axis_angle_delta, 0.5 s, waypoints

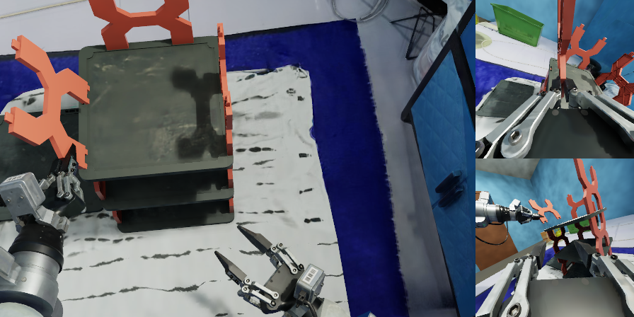R 323 63 297, 73 67 15, 68 -67 -29, 57. L 465 282 395, 94 -17 -31, -4 -92 39, 6. Camera 109 79 1188, 37 -4 -93, -12 -99 0

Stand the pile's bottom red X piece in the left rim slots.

right position: 0.0 0.0 0.0; gripper: 5.8
left position: 1.0 0.8 -1.6; rotation: 0.47 -0.56 0.69 2.1; gripper: 0.0
